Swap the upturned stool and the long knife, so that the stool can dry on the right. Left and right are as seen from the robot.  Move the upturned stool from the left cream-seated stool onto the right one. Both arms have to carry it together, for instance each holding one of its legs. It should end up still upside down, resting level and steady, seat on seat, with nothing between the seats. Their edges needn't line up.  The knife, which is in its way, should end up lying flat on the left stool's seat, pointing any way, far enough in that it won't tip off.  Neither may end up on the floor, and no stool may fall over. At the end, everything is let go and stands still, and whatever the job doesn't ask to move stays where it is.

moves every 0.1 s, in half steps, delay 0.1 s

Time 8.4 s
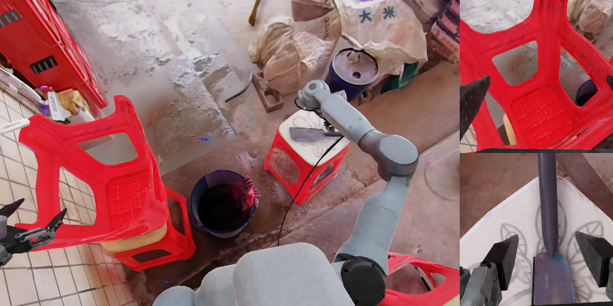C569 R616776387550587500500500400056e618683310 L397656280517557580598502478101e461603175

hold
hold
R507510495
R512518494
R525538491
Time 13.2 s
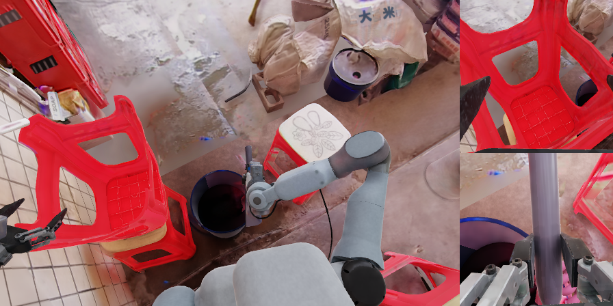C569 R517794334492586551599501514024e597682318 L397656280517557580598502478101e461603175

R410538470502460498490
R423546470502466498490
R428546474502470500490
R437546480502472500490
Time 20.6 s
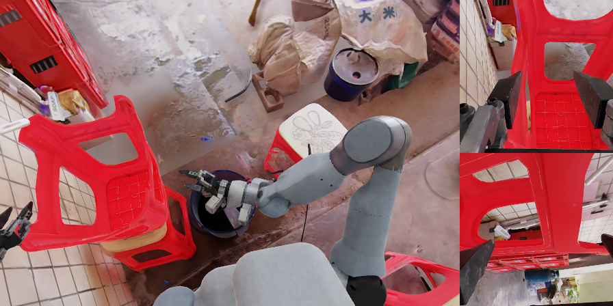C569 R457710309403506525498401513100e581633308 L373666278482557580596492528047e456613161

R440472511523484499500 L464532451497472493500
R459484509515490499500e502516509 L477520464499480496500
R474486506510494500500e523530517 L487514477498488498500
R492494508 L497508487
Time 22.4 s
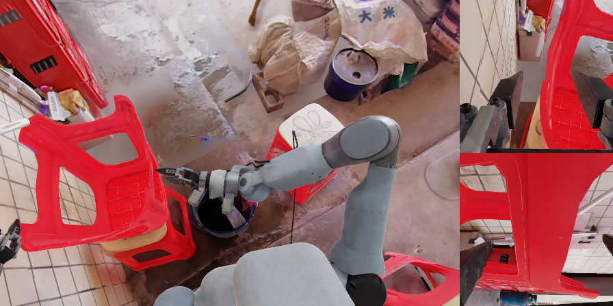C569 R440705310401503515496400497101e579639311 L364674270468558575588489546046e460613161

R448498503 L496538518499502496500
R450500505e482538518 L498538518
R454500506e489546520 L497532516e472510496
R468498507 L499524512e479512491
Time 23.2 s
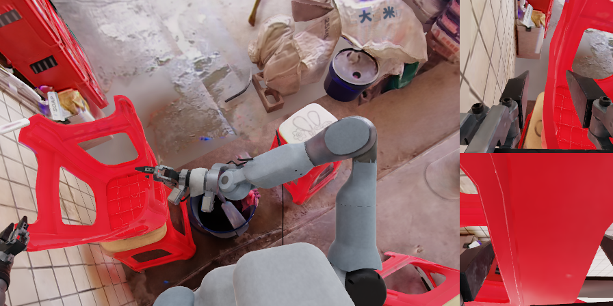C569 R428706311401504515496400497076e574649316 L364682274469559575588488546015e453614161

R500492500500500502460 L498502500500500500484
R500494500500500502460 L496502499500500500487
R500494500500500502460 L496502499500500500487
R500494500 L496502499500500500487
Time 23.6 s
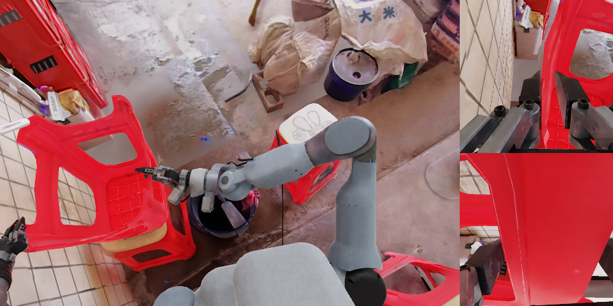C569 R428706311401504515496400498076e576650317 L364682274470559575588487545013e453614161

R500494500 L496502499
R500494500 L496502499
R500494500
R500494502
R500494502
R500494502
R500496502
R500496502
R500490502 L498496498
R500484502 L498490498
R498472510 L497478505
R496462518e526508502 L495468515
R492462535e530518505 L491466533
R489470549 L490472547
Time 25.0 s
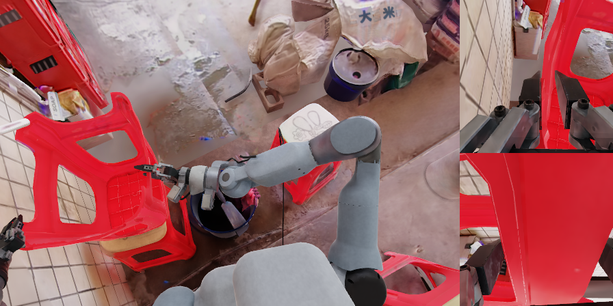C569 R428701314401504515496400498076e578650316 L363678277470559575588487546013e452613163

R487478557 L488480555
R488478561 L487480557
R488474561e513518505 L489478557
R489470559e515522505 L490476555
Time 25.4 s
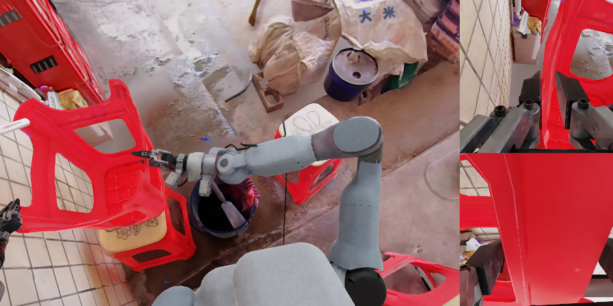C569 R426699324401504514496400498076e580652317 L361676287470559575588487546013e447610169

R492474545 L493478541e491478539
R493480531 L494482527e499480533
R497486516 L497488512
R496488507 L497490503
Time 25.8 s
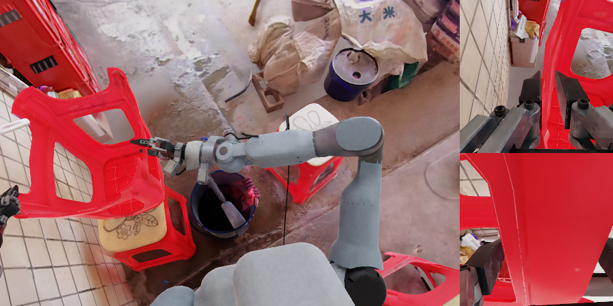C569 R425696330401504515496400498076e581654318 L360674293470559575588487545013e445607174

R497490503 L498490500
R497490503 L498490500
R497490503 L498492500
R497490503 L498492500
R497492503 L498494502
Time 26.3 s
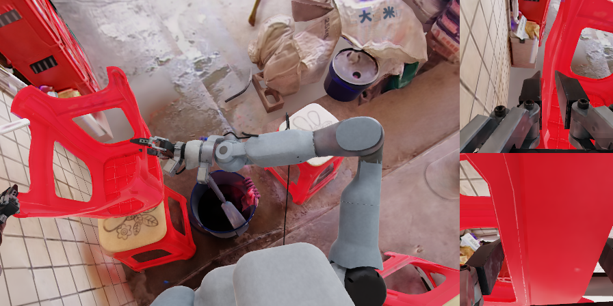C569 R425696330401503515496400498076e581654318 L360673293470559575588487545013e445607175

R497494503 L500496500
L500498500
hold
hold
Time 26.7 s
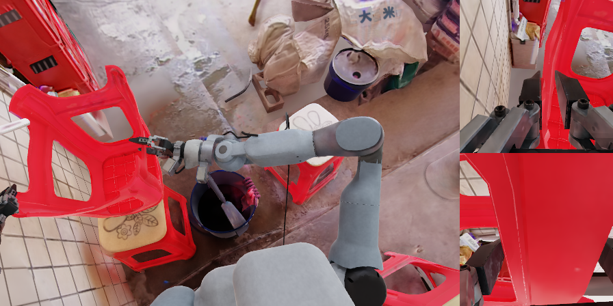C569 R424695331401503515497400498076e582654317 L360672293469559575588488546013e446607175

hold
R508500502 L507500504
R516500502500502500490 L515500507
R538500504500504500490 L531500517500506500490
R552502505500506500490 L543502526500508500490
R576504509500510498490e574506488 L564502537500510500490
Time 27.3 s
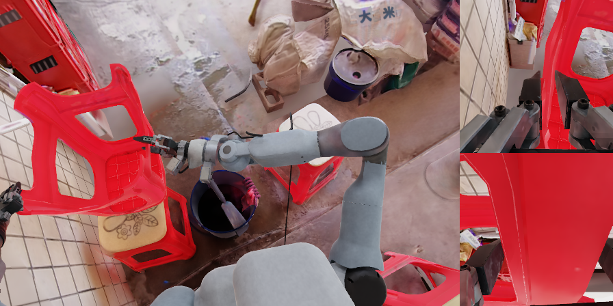C569 R429695332402503517497400498076e586654317 L364672296471559576589488544013e447606175

R590504510500512498490e588508483 L577500542498512500490
R608506512500514500490 L593502552498516500490
R620508513498514500490 L604502558500516500490
R628508514498516498490 L611504562500518500490
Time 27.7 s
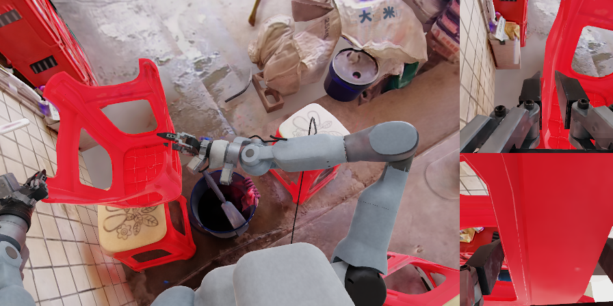C569 R451694336404502528497400498076e606654311 L383672306479559578593487535013e450605177

R626506512500516498490 L613502562500518502490
R626508512500516498490 L613502562498518502490
R626508514498516500490e612524423 L613502564498518500490e479500510
R622510513498516500490e609534414 L613502564500518500490e467504511
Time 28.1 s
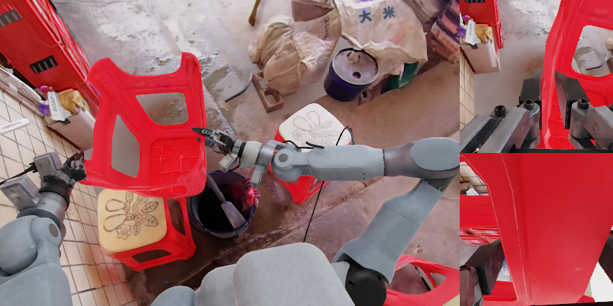C569 R477694341408502539496400498076e629656297 L405672319488559580596488523013e451602181

R622508513498516500490 L617502565500518500490
R624506515498516498490 L616500567500518500490
R622508515498516498490 L616502567500518500490e470492541
R620508514498518500490 L617500565500518502490e461496545
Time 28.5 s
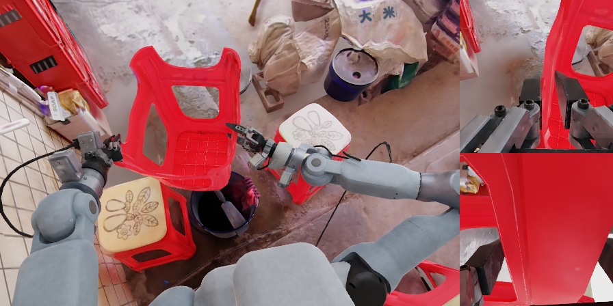C569 R502694345413503549496400498076e648665276 L428673332498559581599487512013e448601187

R620508514498518500490 L621498566500520500490
R619506516498518500490 L620496568502520500490
R617506518498516500490 L620498570502518500490e467494573
R617506518498516500490 L622498570500518500490e422514581
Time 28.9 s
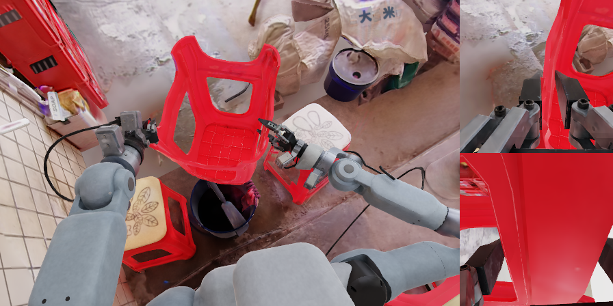C569 R524694348419503559495400499076e659677254 L449673344507559580599488501013e443599198

R616504520500518502490 L624494571500518498490
R616498522500518502490 L625490571503518497490
R618498522500518500490 L627492572503518497490e454522613
R618498522500518500490 L628496570501518496490e476520616
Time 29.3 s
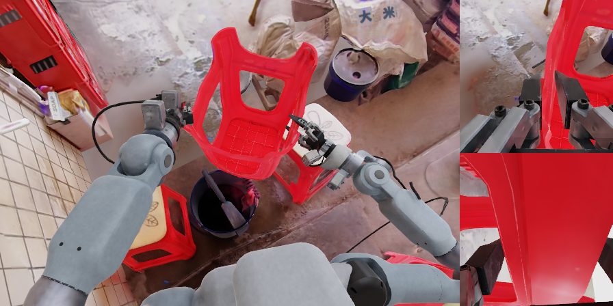C569 R548695353427503568496400500076e660694231 L473673357515559579599489489013e432601216

R616500522500518500490e484532433 L630494570500520498490
R612504523500516500490e486520446 L626498569500518500490
R610504523500516500490 L622498566500516500490e534512606
R604506519500514500490 L619500564498516498490e531520601
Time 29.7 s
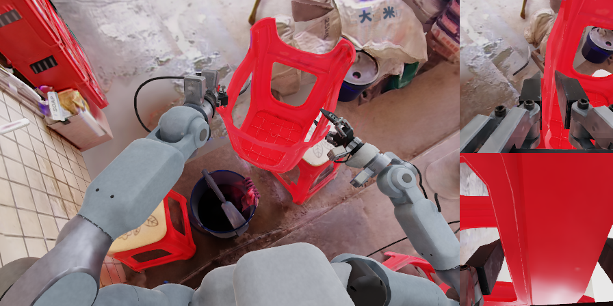C569 R575695358437503577496400500076e657702217 L501673373526559576596489476013e436604240

R600506518500514500490 L617500563500516498490
R596506519498514500490 L613500562500516498490
R592508519498514500490 L609502561500516498490e546532588
R588508518500512500490 L606502559500514498490e540540587
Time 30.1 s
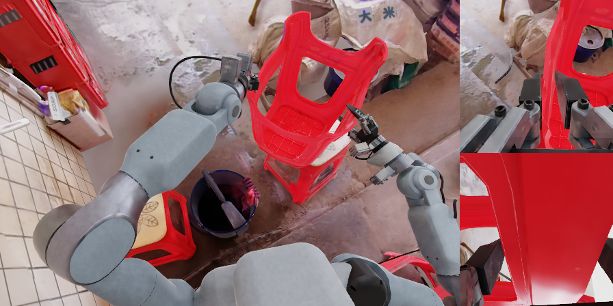C569 R593696362444503583496400501076e655705212 L522674383534559573593488466013e445607256

R586510517500512500490 L604502556500512498490
R574508517500512500490 L591500549500512498490
R562504514500510500490 L580496545500510498490e537544564
R545504510500506500490 L562496536500508498490e518544555
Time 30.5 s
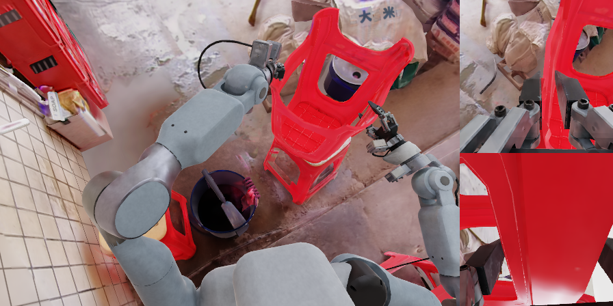C569 R611697366452503588496400501076e654706210 L541676393540560570590488458013e455614271

R537504508500504500490 L553496530500506498490
R519502506 L532492522
R507500504500500500490 L517490514502502498490e492530527
R494498501 L504490509e479526520
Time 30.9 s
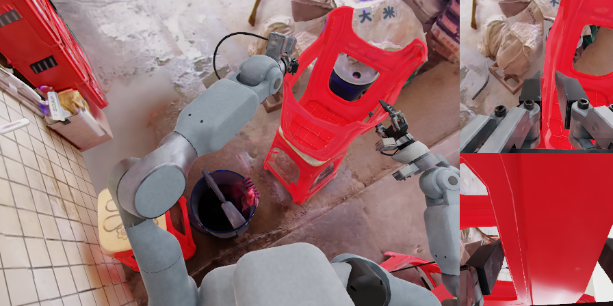C569 R620698368456503590496400501076e654706210 L552676398542559568588490454013e459620279

R488498499 L499492504
R486498499 L495492503
R486498499 L493492503
R486498499 L493492503
R486498497 L493492503
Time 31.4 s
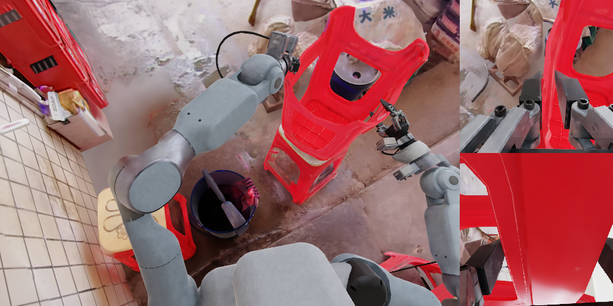C569 R620698368456503590496400501076e654706210 L552676398543559568588488454013e458623281

R490500498 L498494502
R494500499 L500496502
R496500499
hold
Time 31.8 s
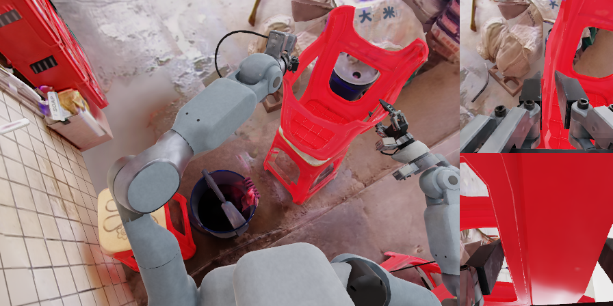C569 R619698368456503590496400501076e654706210 L551676399543559568588488454013e456624282

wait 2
R498506500 L500504498
R498510500 L500510498
R500522500 L502522498e479528520
R502532498 L503532497e473538527
R509534496 L511534488
R515530495502502502490 L516528485500500502490
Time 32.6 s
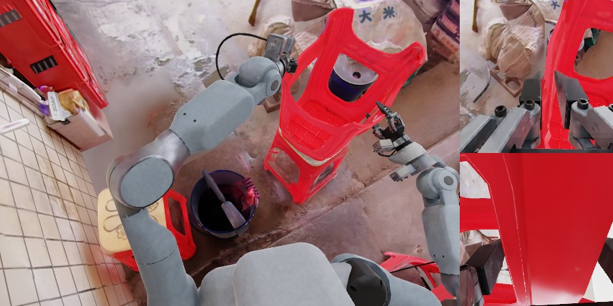C569 R618702367455503589496400501076e654706210 L551679399543558569588489455013e454627284

R515522497 L516516485
R515516497501502504490 L515512487e491524514
R515508499 L513506489e489524514
R510504500e502492498 L510506490
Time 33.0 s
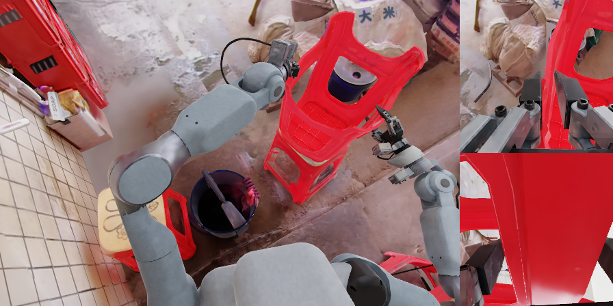C569 R620705366455501589498400500076e653707209 L552681398542558570589490455013e453629285

R508502502e502492498 L506508493
R508504502 L503510495
R508502502 L504510493
R508502502 L504510493
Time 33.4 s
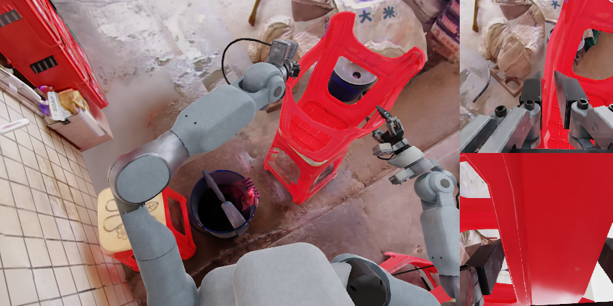C569 R620705366455500589498400499076e653707209 L553680398542558570589489455013e452631286

R506502501 L503508495
R506502501 L503508495
R506502501 L503508495
R506502501 L503508497
R504502501500500500514 L503506497500502502514
R502502500500500500506 L501504496500500502506
R501500494500502500518 L498500498500500500518
R496506489498502500512 L495490503502498498513e488514508
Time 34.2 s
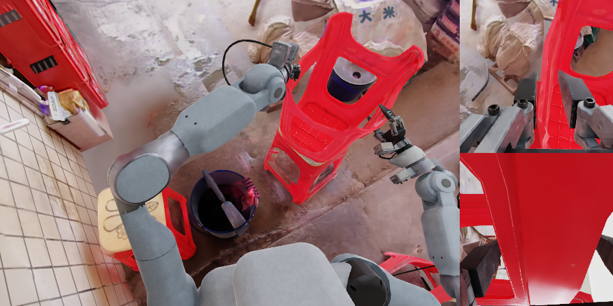C569 R621704367456499590498400498085e653707207 L553682396543559569588490454022e452631286

R504508472498504500516 L490476500502498498519e483510502
R512512457496508499510 L484468497500498498512
R519512443496512499506 L477454491500498498508
R518508436498514500500 L471446485
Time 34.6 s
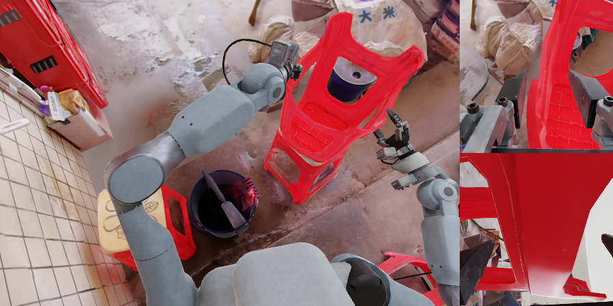C569 R625703361462499592499400499100e649709201 L552678394543559568588489454040e449631285

R524510428498516500500 L451450473500494500500
R525510424498514500500e447498416 L437460459498490502500
R527508426498514500500e448492423 L417470442494488501507
R525510432497512497500 L403478431491486502507
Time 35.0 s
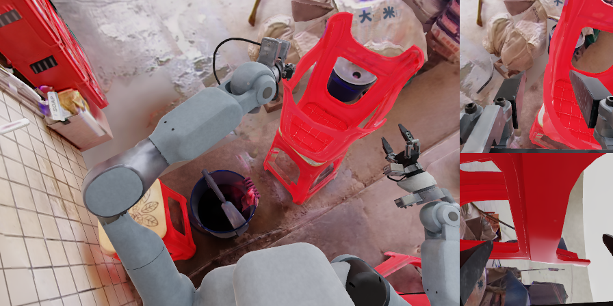C569 R632703347473499596499400498101e640711186 L542671387540561569590488458042e441627279

R515510450497508497500 L391484427491484502509
R505510468498504500500 L394488423491484502505
R495510485 L400506424491482502506
R491510494 L409522428491482502500
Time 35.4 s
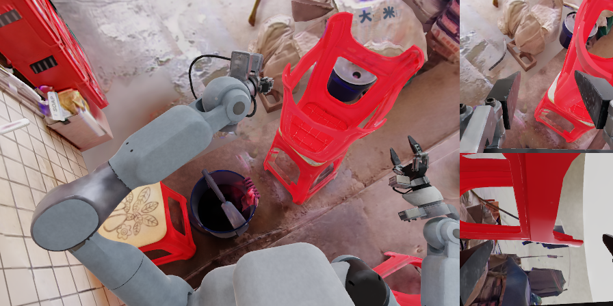C569 R637703338480499598498400498101e632710177 L519669370531567568595485472052e424627267

R490508498 L427560432489482504500
R490510498 L449590435484482498500e432648558
R492510498 L470618434482482498500e457620546
R492510498e505486497 L473626437482480496500
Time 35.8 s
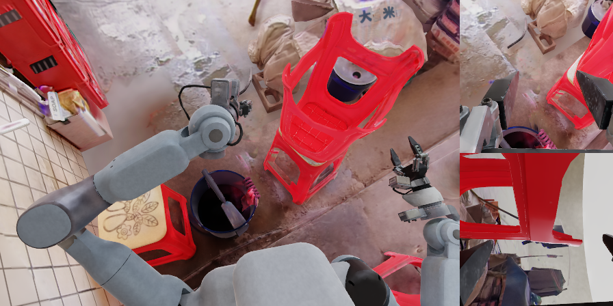C569 R636703338479499598498400498101e632710176 L506685357520574565598485487054e411643269

R494510499e505484497 L466632439484478500500
R496506501 L462634440483478502500e484516490
L460634442485478505500e488506489
L458632441485478505500
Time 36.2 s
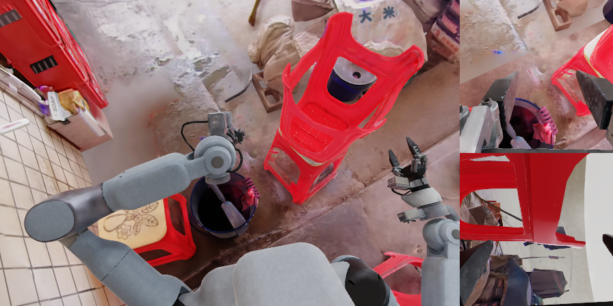C569 R635704338479500598498400499101e632709176 L501708346511580559599485502054e408653271

L458632441483478502500
L460636442483478502500
L464636449483478502500e506524518
L472638451483478504500e515524526
